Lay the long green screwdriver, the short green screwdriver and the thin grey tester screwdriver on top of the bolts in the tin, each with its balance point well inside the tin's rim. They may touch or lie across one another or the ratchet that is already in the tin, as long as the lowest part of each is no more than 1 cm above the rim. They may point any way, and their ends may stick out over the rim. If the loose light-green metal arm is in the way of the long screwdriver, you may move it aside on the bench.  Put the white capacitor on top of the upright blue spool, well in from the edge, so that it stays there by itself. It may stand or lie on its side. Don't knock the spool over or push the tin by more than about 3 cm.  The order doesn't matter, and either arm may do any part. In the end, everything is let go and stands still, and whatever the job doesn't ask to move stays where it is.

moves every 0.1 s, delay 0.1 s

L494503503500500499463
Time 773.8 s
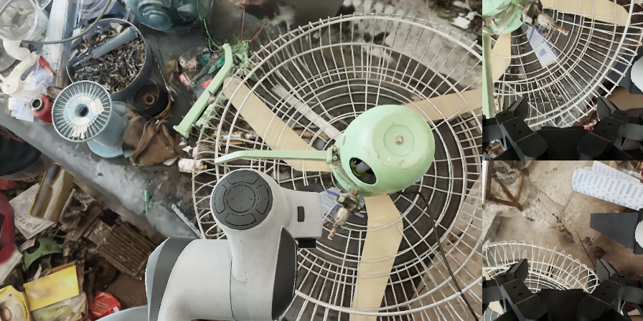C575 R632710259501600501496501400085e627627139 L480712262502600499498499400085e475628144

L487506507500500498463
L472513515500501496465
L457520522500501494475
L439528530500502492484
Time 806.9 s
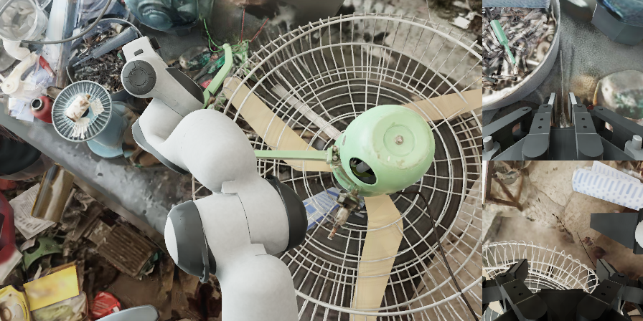C575 R632710259501600501496501400085e627627139 L401781370482589541592500539015e469677259

L497506510
L497506509
L497505509
L497504507
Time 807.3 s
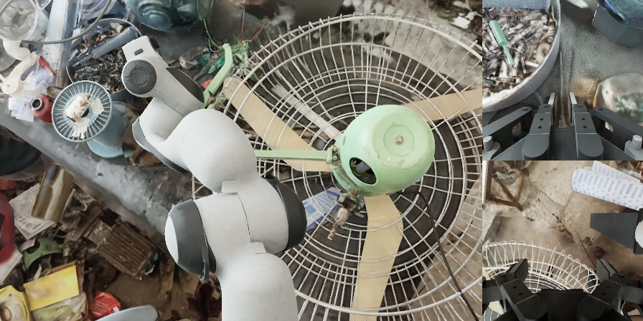C575 R632710259501600501496501400085e627627139 L400782371482589541592500540015e469679259

L498501505
L499499502
hold
L500499498
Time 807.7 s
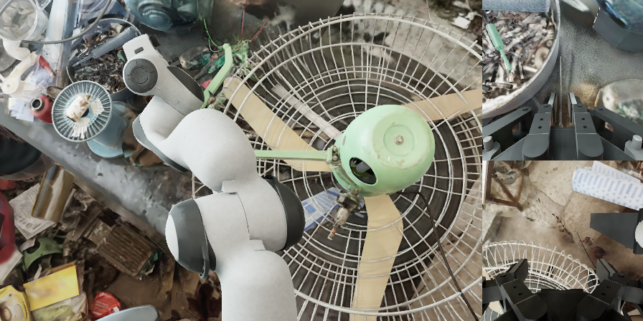C575 R632710259501600501496501400085e627627139 L400783373482589542591500541015e468681260

L500499497
L500499497
L500499497
L500499497
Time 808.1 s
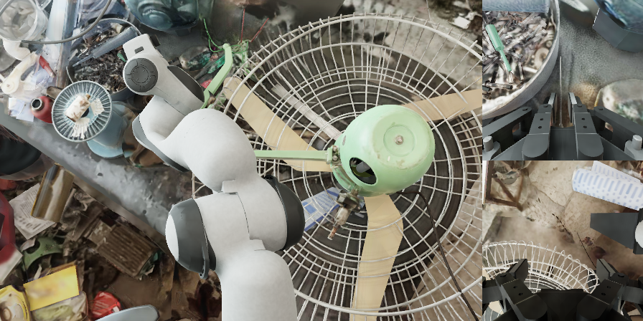C575 R632710259501600501496501400085e627627139 L400783373481589542591500540015e468681260

L500500497
L501500498
L501500498
L501500498
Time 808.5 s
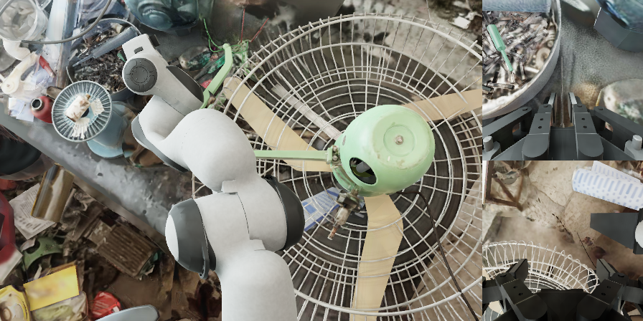C575 R632710259501600501496501400085e627627139 L399783373481589542592500540015e468681260

L501499498500500499484
L501499498500500499484
L501499498500500499487
L501499498500500499494
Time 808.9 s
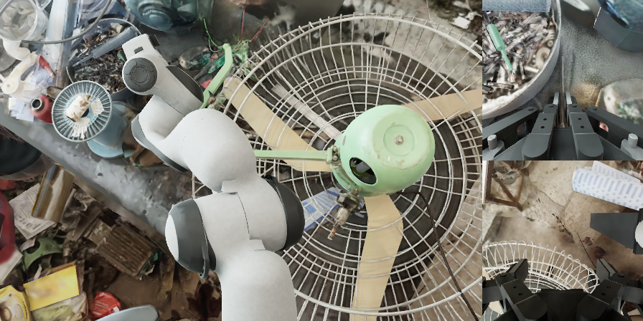C575 R632710259501600501496501400085e627627139 L399783373482589542592500540006e468681260

L501499498500500499494
L501499498500500499494
hold
hold
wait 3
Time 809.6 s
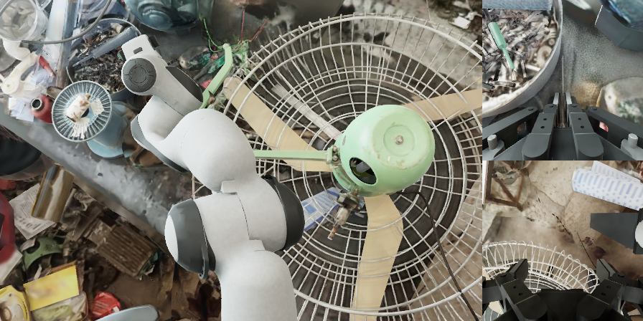C575 R632710259501600501496501400085e627627139 L399783372482589541591500541005e468681260

L502500502
L504499503500498500494
L507498503500496500494
L509498504500493500494
L511498504500492501494
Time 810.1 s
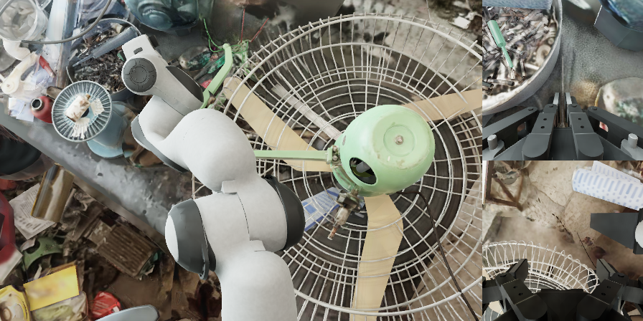C575 R632710259501600501496501400085e627627139 L400783372482589541591499542005e468681260

L509499503500492502494
L507501502499492503494
L502502501499494503494
L498502500499496503494
